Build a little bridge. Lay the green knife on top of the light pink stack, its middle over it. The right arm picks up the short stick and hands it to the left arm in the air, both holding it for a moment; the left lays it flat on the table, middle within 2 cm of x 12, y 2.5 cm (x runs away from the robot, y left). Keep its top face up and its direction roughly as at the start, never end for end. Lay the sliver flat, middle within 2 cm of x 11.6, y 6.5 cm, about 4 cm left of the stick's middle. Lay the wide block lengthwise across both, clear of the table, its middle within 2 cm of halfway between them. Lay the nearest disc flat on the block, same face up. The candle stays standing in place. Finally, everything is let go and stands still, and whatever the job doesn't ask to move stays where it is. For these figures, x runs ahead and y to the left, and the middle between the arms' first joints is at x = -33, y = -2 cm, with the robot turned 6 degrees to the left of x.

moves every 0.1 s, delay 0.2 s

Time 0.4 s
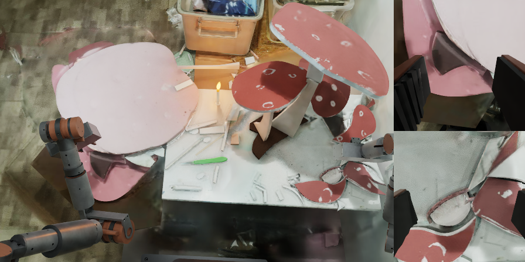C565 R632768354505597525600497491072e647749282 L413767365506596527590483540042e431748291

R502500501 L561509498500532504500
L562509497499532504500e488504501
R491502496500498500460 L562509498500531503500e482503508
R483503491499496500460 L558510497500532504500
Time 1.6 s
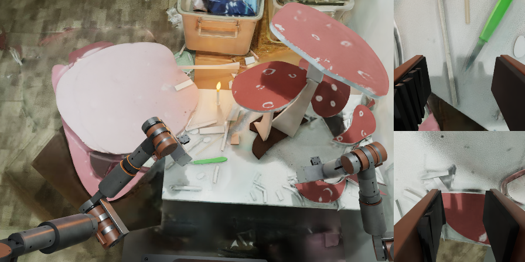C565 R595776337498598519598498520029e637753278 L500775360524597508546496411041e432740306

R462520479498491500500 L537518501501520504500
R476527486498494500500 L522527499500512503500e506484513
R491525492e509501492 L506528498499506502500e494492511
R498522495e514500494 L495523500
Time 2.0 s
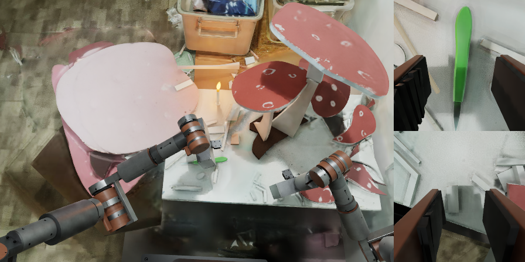C565 R579782330495598518595499532029e632754277 L518779360523597504517500401041e439730314

R502515498 L493517500
R502510497 L494513499
R501505498 L495509499e493497506
R501502498 L495506499e493496507
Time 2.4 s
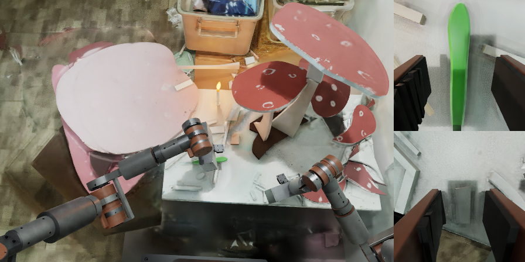C565 R577789329495598517594499534029e633755274 L519786360523597503514500401041e437729317

R501501498 L493505500
R501502499 L495505499
R501502499 L495505499
R501501498 L495505499
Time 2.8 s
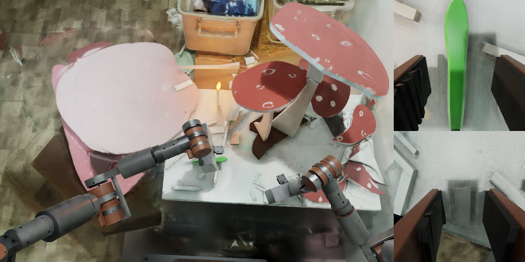C565 R577790329495598517594499534029e634755274 L519787360523597502513499401041e436728318

L497504499
L498502500
hold
hold
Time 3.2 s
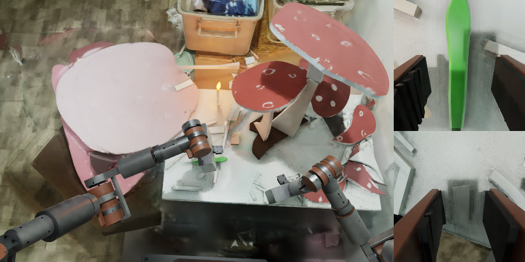C565 R578790329495598517594499534029e634755274 L518787360522598502514499401041e436729318

hold
R499504500500500500495 L496507500500499500492
R497508499500500500495 L493513501500499500492
R498508499 L495514500
R499507500 L498513500e495499503
R498505502 L499509500e495497505
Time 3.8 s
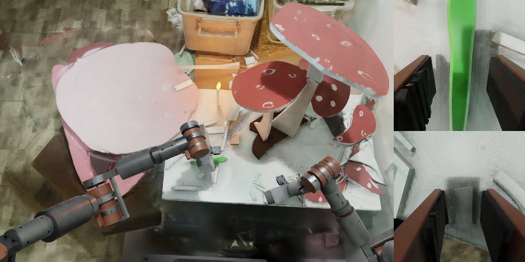C565 R577792329495598517594499534024e634755273 L516791360522598502515499401034e434730318

R496503504e503497507 L498506500
R496502506e503496509 L500503500
R497501508
R497502508
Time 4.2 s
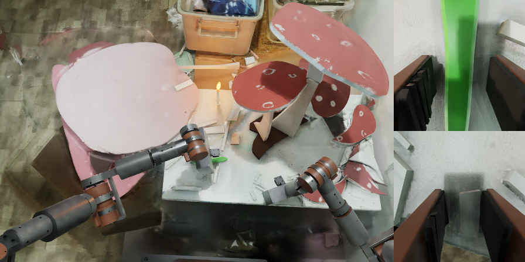C565 R576794329495599516594499533024e635755273 L516794360522598502515499401034e433730318

R500500500500500500500
R500500500
R503497499
R502498497
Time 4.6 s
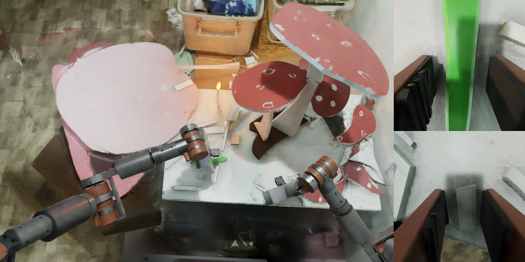C565 R576794328495599516594499533024e635754274 L516794360522598502515499401034e433730318

hold
hold
hold
R498500505501499500500 L500500500500500500478
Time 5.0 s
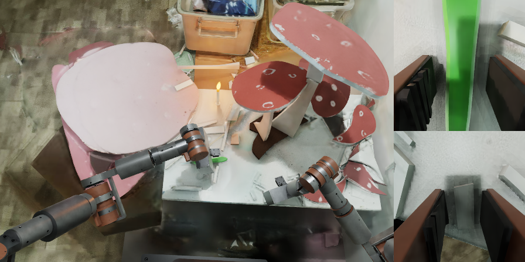C565 R577793328495599516594499533024e636754275 L516794360522598502515499401034e433730318

R495500511501497500500 L500500500500500500478
R495501511501497500500 L500500500500500500491
R496502509 L500500500500500500492
R498503504 L500500500500500500492
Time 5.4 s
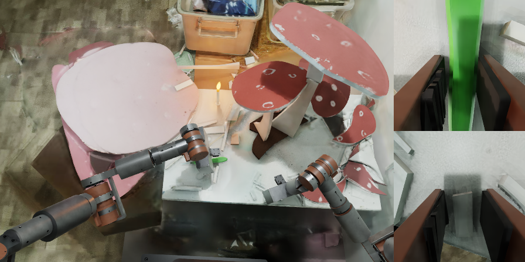C565 R576793331495598517594499535024e636754276 L516794360521598503515499401019e433729318

R500503501e506497504
Re507496505
Le497497504
R500500500500499500484 Le497497504
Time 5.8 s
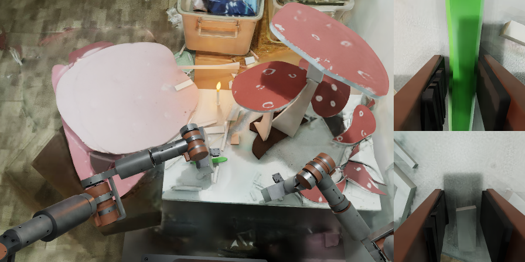C565 R575794332495598517593499536024e636753277 L516794360521598503515499401019e433729318

R500500500500499500484
R500500501500500500495
R500500500500500500495
R500500500500500500495
